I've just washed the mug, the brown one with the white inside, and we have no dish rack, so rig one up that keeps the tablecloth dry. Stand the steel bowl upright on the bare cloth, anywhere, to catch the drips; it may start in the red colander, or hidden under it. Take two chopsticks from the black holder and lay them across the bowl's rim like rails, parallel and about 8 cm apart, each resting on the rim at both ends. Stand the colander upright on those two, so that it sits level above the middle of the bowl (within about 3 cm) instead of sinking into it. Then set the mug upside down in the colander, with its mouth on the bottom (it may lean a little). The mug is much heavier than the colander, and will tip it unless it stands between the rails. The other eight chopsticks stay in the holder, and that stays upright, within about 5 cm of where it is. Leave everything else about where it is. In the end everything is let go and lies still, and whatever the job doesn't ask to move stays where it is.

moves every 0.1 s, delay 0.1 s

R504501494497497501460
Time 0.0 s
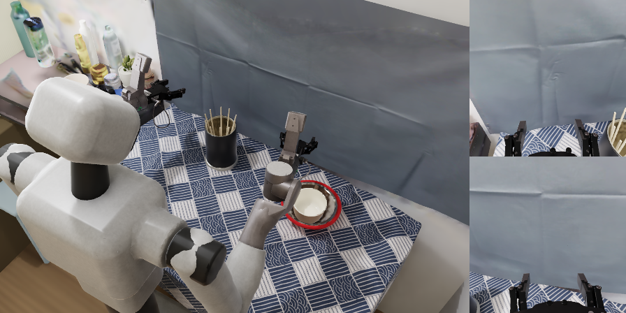C547 R547730484532528590594502466070e496754363 L450727539560526575578498438070e375754432

R508501487493495502460
R517501479490494502465
R518502476488492503484
R522510474487492503494
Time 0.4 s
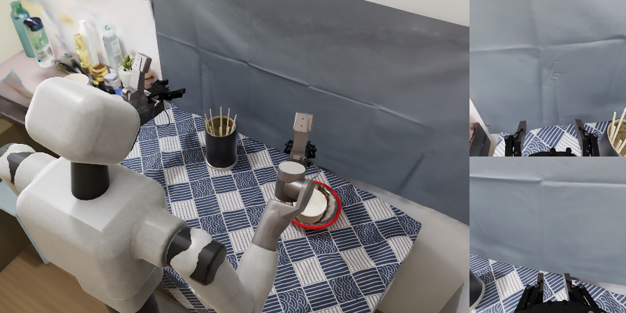C547 R549732478522540589597503475027e505751361 L450727539560526575578498438070e375754432

R522515474487491503500
R516512482491495501500
R517514483492496501500
R513522481490493503500
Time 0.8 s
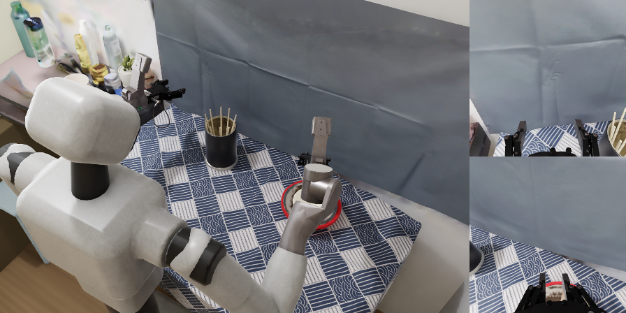C547 R555738470510554583599504485024e519743353 L450727539560526575578498438070e375754432

R516521481491495502500
R514522481490494502500e526474479
R513526479489492503500e529468479
R516522481490494502500
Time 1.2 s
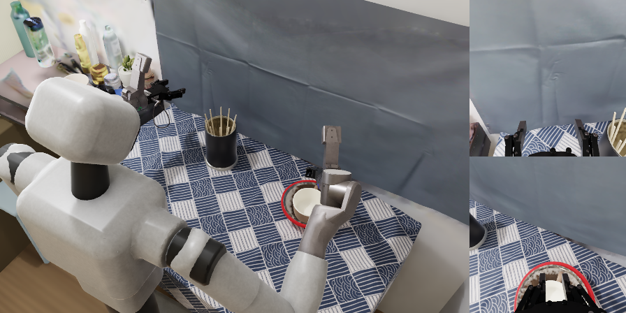C547 R559746462499565576600508495024e529735346 L450727539560526575578498438070e375754432

R515521481490494502500
R513521481490493502500
R515519482491495502500
R510510490495497501500
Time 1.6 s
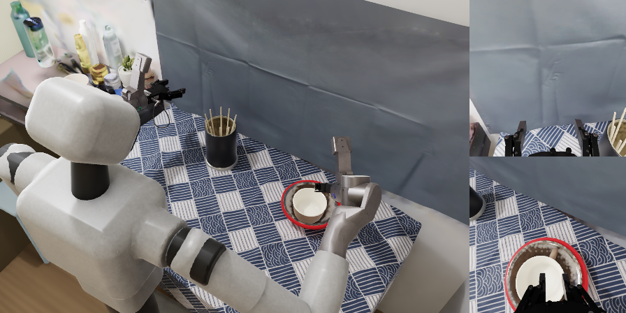C547 R564755454489575566599512504024e537725341 L450727539560526575578498438070e375754432

R508508492496498500500
R506509492495497501500
R507509492495497501500e509485500
R507506494497498501500e507487500
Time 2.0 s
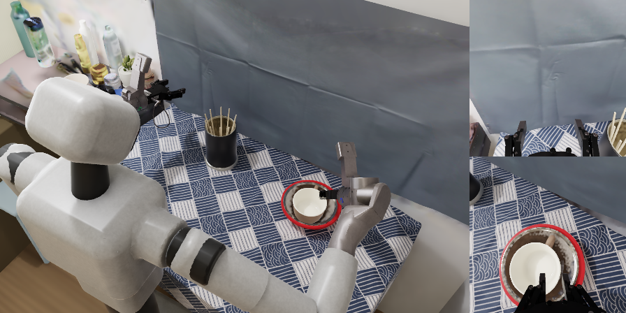C547 R566760451484579560599514507024e540720341 L450727539560526575578498438070e375754432

R506505494497498500500
R504505495498498500500
R504504496498499500500
R504505496497499501500
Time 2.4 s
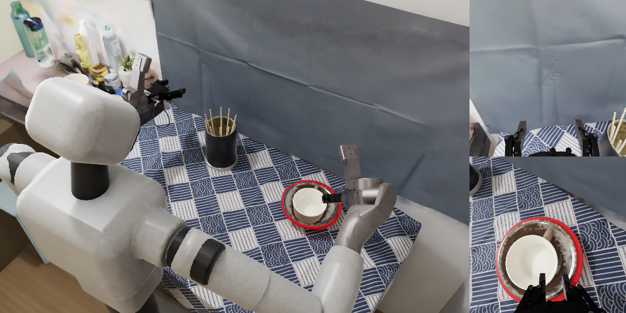C547 R568762448482581556598515509024e542717341 L450727539560526575578498438070e375754432

R503504496498498501500
R503502497
R502500499
R501500500e502495500
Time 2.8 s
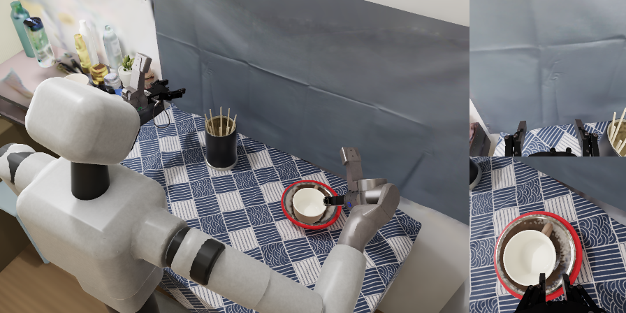C547 R569764447481582554598516511024e542716342 L450727539560526575578498438070e375754432

Re502495500
R502500499
hold
hold
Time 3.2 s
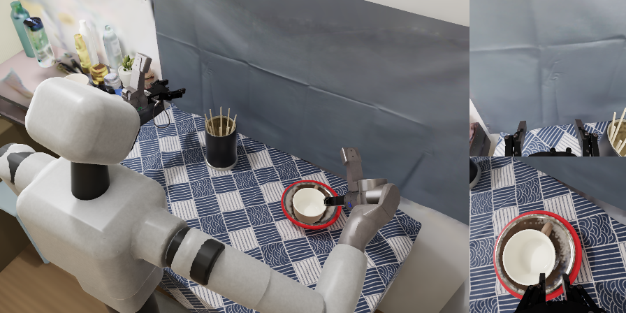C547 R569764447481582554598516511024e543715341 L450727539560526575578498438070e375754432

hold
hold
hold
hold
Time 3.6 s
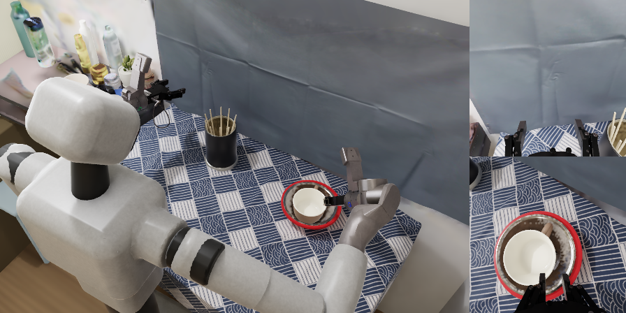C547 R569764447480582554598516511024e543715342 L450727539560526575578498438070e375754432

hold
R500507506
R499515511
R495521516
R495523518
R495520517
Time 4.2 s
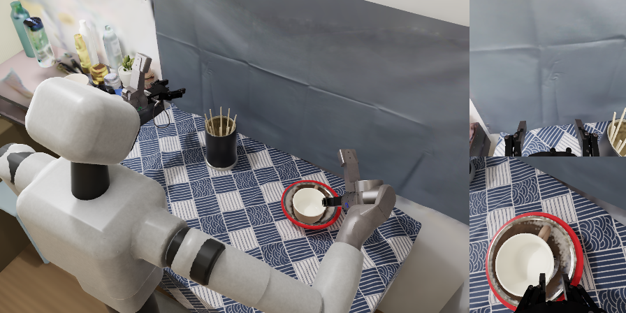C547 R569770451481582554598516511024e542718345 L450727539560526575578498438070e375754432

R495517514
R496511510
R497507506
R499502503499500500477
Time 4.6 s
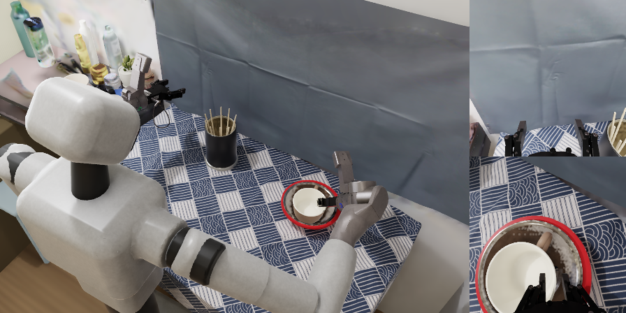C547 R567777456481582554598516511024e541721350 L450727539560526575578498438070e375754432

R500500501499500500477
R500499501500500500488
R500499501500500500494
R500500501500500500494
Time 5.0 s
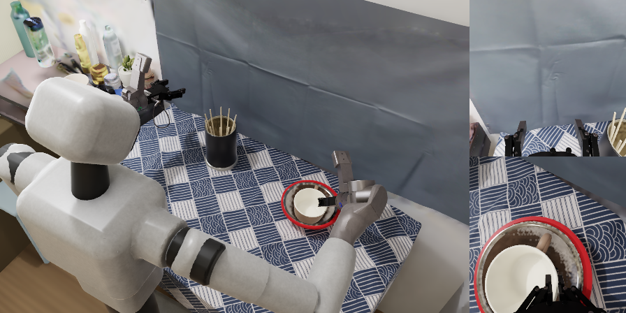C547 R567777456481582553598516511007e541721351 L450727539560526575578498438070e375754432

R500499501500500500494
R500487500
R500475500
R500463496
R499459490
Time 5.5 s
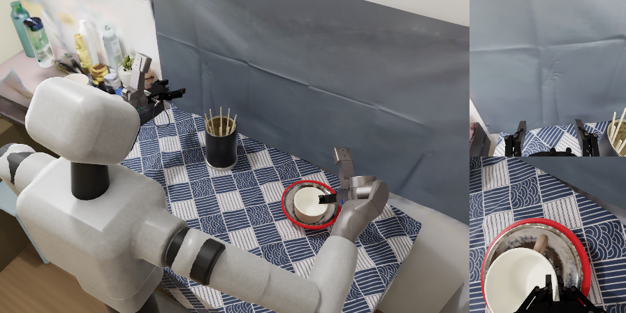C547 R567772455480583552598517510007e542719349 L450727539560526575578498438070e375754432

R498463477
R496471466500499500494
R496484461
R496491462498499500494e500472462
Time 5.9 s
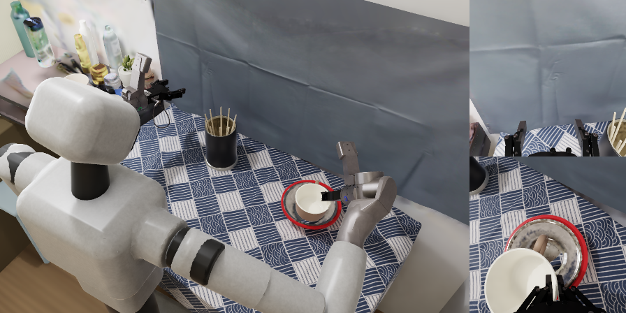C547 R565758446480582553598517511007e543712339 L450727539560526575578498438070e375754432

R496496466e500471467
R498502465498498499494
R496509464498497500494
R496513467497498500494
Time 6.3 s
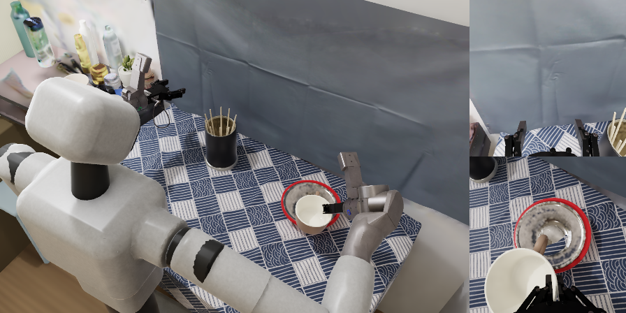C547 R564756433478582553598517513007e542703326 L450727539560526575578498438070e375754432

R495518468496498500494
R493522469497498501494
R493522472498498502494
R495513483
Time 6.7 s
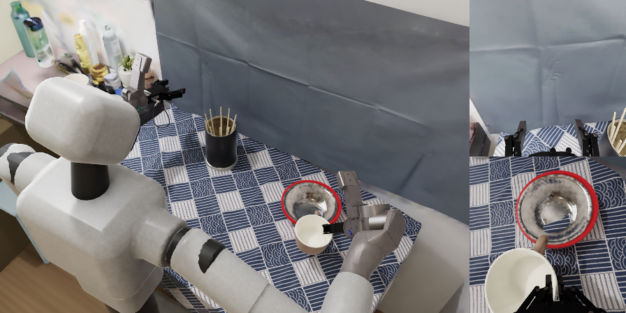C547 R563763420477584548597517515007e539701318 L450727539560526575578498438070e375754432

R496509487499499501494
R496508487
R496508487
R497506490500499501494
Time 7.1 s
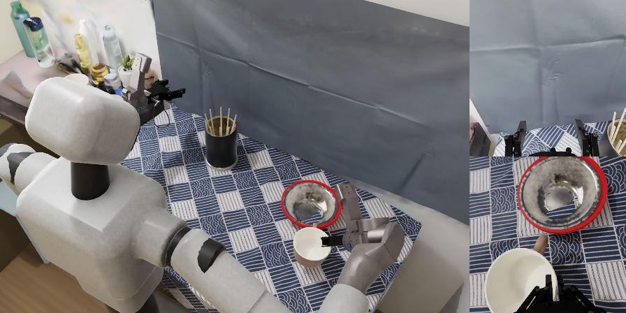C547 R562767414476585547597518516007e535704315 L450727539560526575578498438070e375754432

R498505492e499495496
R499504493e500493496
R499505493499499500494
R498504494
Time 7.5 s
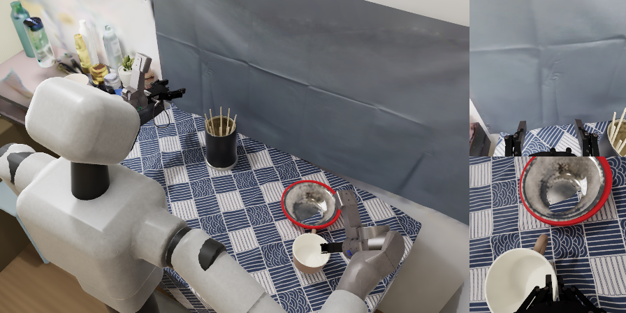C547 R561769411475585547597519517007e534704313 L450727539560526575578498438070e375754432

R499503494
R499503495
R499501497
R499500500
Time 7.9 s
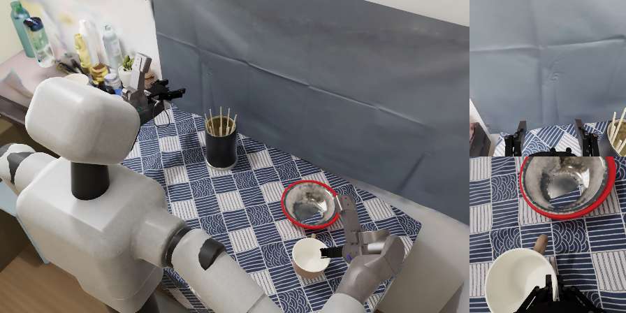C547 R561771409475585546597519517007e533704312 L450727539560526575578498438070e375754432

hold
hold
R499498501
R499498501
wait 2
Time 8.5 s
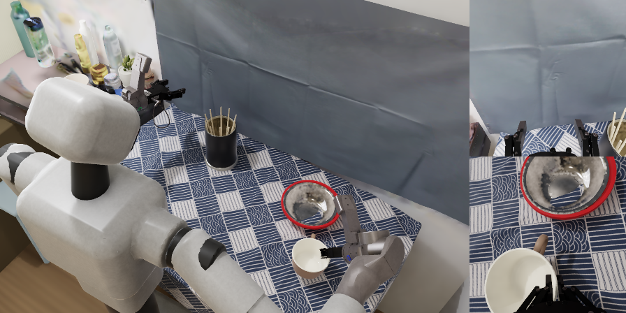C547 R561771409475585546597519517007e533704312 L450727539560526575578498438070e375754432

hold
R499505501499500500494
R499511502498500499494
R499514502
R499513503499500498494
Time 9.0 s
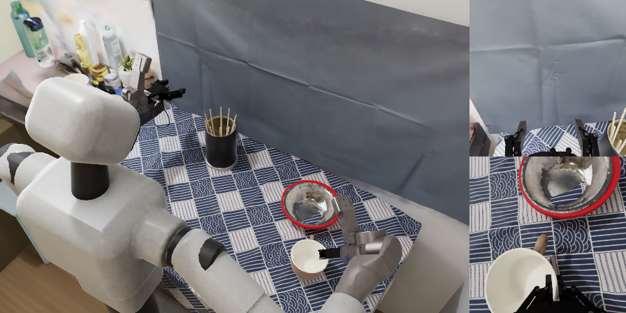C547 R560774409475586545597519517007e533704312 L450727539560526575578498438070e375754432

R500511502
R500508501
R501505500
R501503500
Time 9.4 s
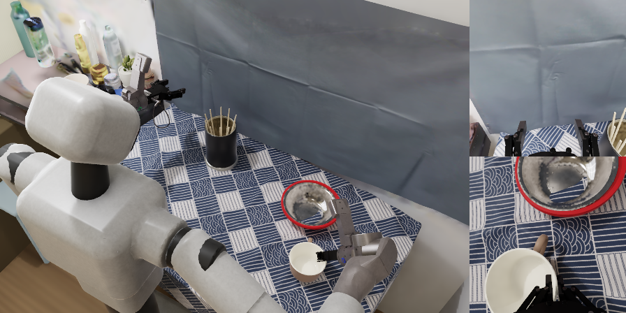C547 R559778410476587544597518517007e534704313 L450727539560526575578498438070e375754432

R501501501500500500521
R501500501500500500521
R502500500500500499516
R501502499
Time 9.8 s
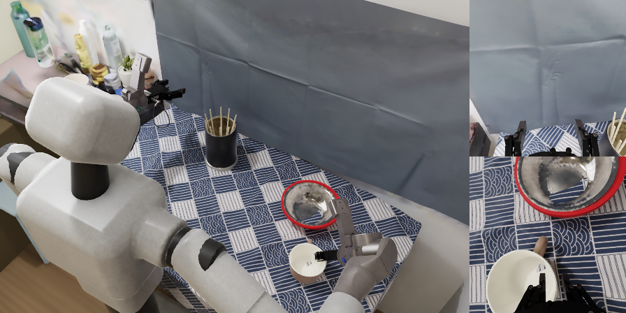C547 R560778410476586545597518517025e534704313 L450727539560526575578498438070e375754432

R501502499
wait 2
R503492495
R505484491
R508476494500501501500
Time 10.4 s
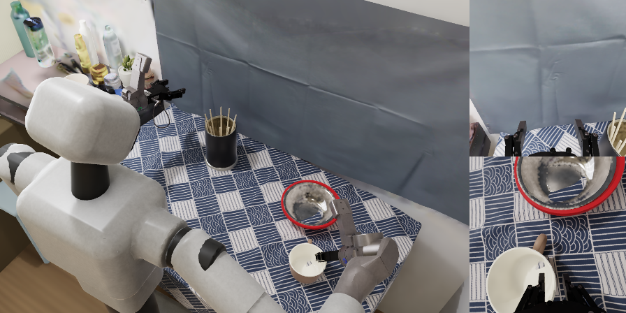C547 R561776409477587544597517518026e534704313 L450727539560526575578498438070e375754432

R510474497500503503500
R515480512500506505491
R516488526500508506491
R512494519500504503493
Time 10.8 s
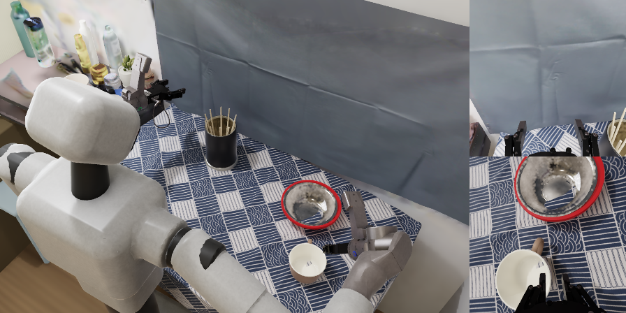C547 R564768411474585546596524512021e536700315 L450727539560526575578498438070e375754432

R511498520500504503500e519465521
R506502525500505505500
R511503516498504502500
R514507515496505502500
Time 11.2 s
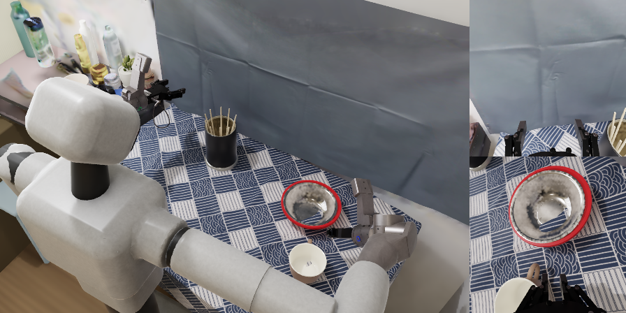C547 R567766422471581551595530506017e545684325 L450727539560526575578498438070e375754432

R507508512497504503500
R506510517497503503500
R508508527499506506500
R509508531499506506500
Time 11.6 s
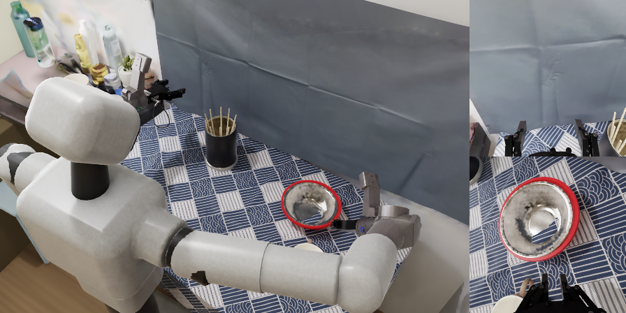C547 R571767430470580552593536498017e549673339 L450727539560526575578498438070e375754432

R505508519498504504500
R505507516498503503500e503510518
R505504517499503504500e503512516
R504504517500503504500
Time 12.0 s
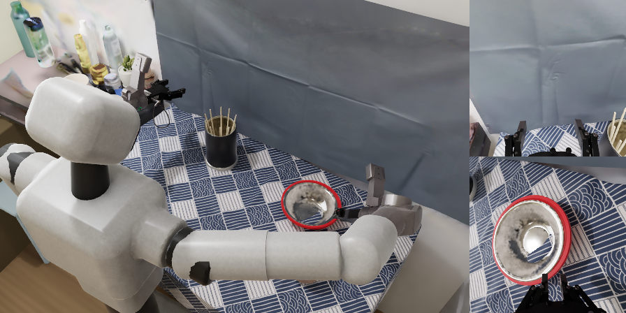C547 R574769439469579553591541492017e551673351 L450727539560526575578498438070e375754432

R503504513500503503500
R502503510500502502500
R502502508500502502500
R501501505
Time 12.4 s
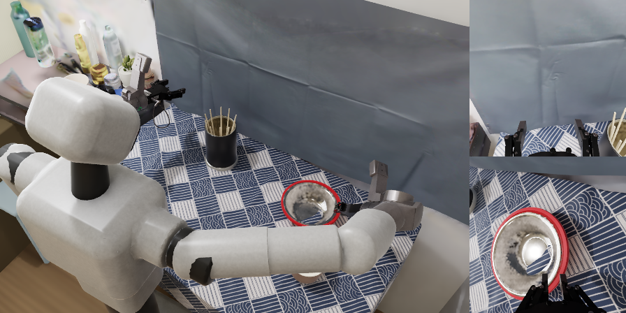C547 R576770444468577555589545488017e551676357 L450727539560526575578498438070e375754432

R500501504
R501501506500501501500
R501501508500502502500e500507505
R501501507e500508505
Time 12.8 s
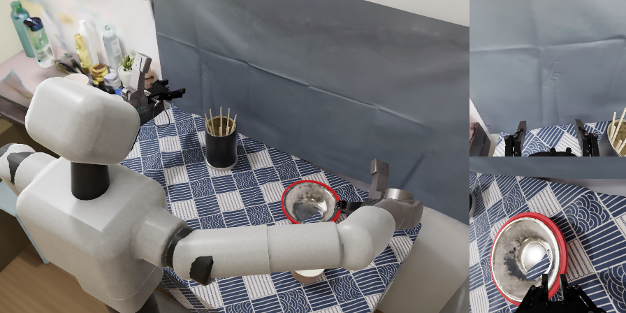C547 R576771446468577555588546487017e551676359 L450727539560526575578498438070e375754432

R500501505
hold
hold
hold
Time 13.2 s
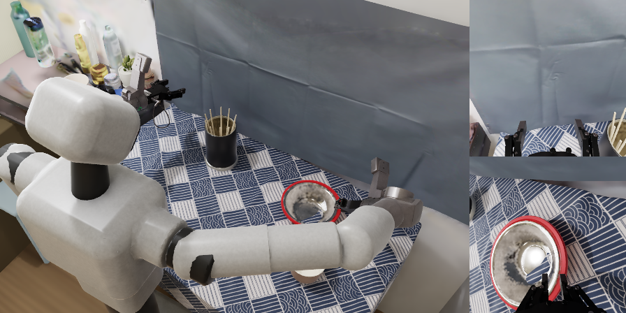C547 R576771448468577555587547486017e551678360 L450727539560526575578498438070e374754432

hold
R497504504 L505502490501502498460
R495510508500501501500 L510503481503504497460
R494514510 L515507471503506496464
R493516510 L516508467504507495484
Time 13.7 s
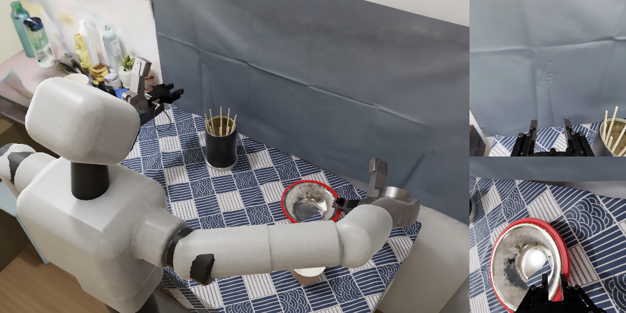C547 R575773450468576556587548485017e551679362 L453727535564521574576498435033e373755428

R495512507 L512507474503506497494
R496510505 L512510475502506497500e484500482
R497509506 L514510471504506496500
R497507506 L512513474503505497500
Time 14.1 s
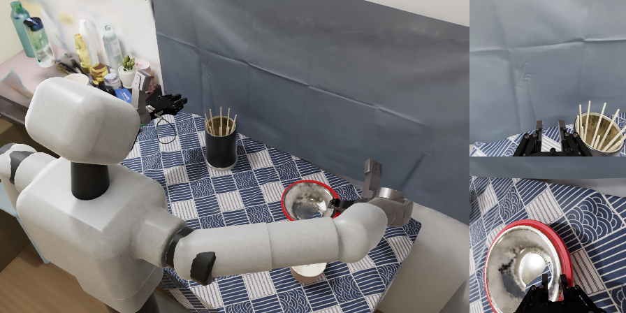C547 R573778453467576556587548485017e551681365 L458728524571513569570497428023e368756420

R498505504 L512516475502505497500
R499504502 L513519473503506496500
R499504501 L511521476502505498500
R499503500499500500484 L510522478502505499500
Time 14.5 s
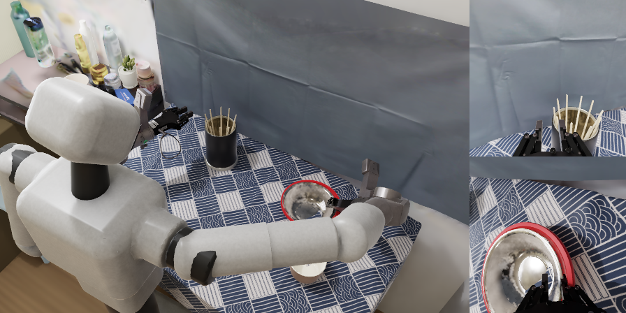C547 R573779455468576556587548486017e551683366 L463733514577505564564497423023e363755411

R499503499499500500484 L511521477503505497500
R499501499500500500493 L509521481501504498500
R500501500 L506516487500503499500
L503507494
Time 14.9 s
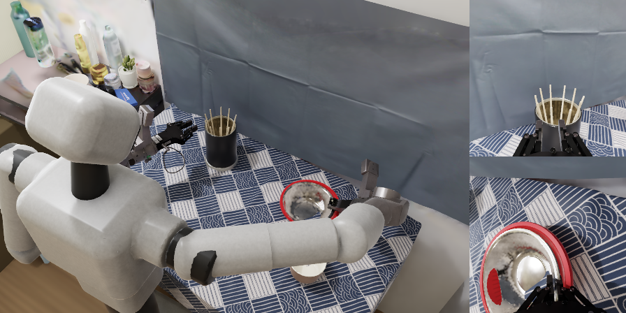C547 R572780455468576556587548485004e551684366 L467740506580500559559497420023e360754407

L501504497
R500487499 L500502499
R500474499
R495464501 Le496499503
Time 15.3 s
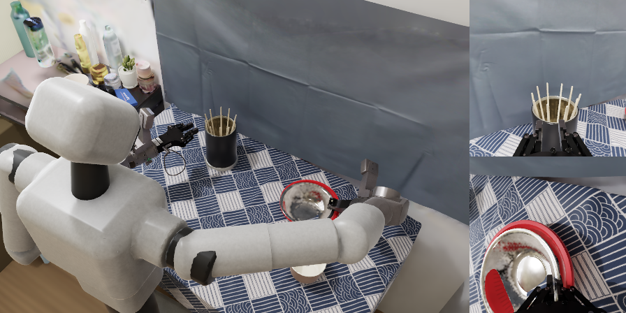C547 R572778454467577555587547485004e551682365 L467741505581500559559497419023e359754406

R489462500 Le496499504
R488470500
R482475498
R474479494
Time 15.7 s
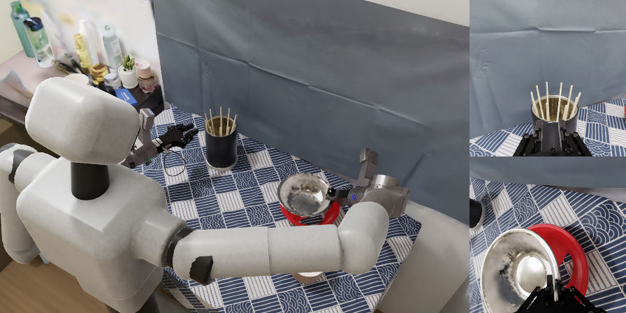C547 R568766453468577555587547485004e551677356 L467742505581500559559497419023e358754407

R471479495
R469483495
R465487494
R463488493
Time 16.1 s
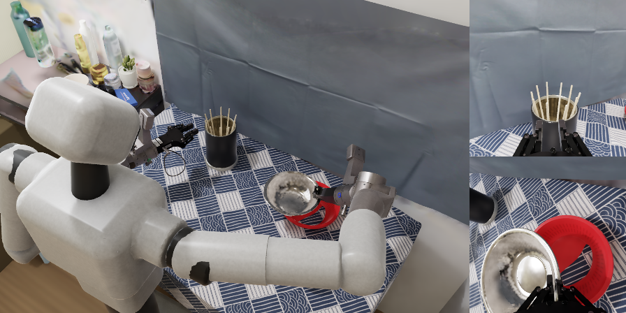C547 R556761450468577555587547484004e551676346 L467742505581500559559497419023e358754407

R477490497
R478497497
R472503495
R465504493
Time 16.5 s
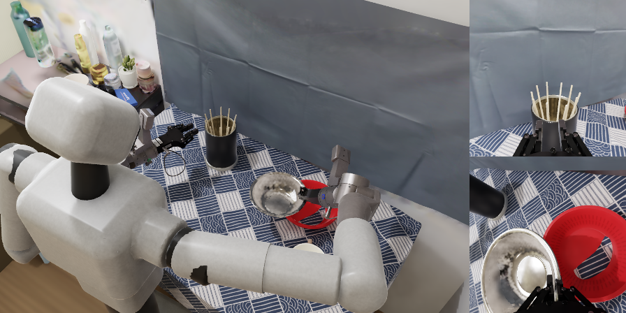C547 R545760448468577555587547485004e550677339 L467742505581500559559497419023e358754407

R467509493
R468513493
R468516492
R477512494
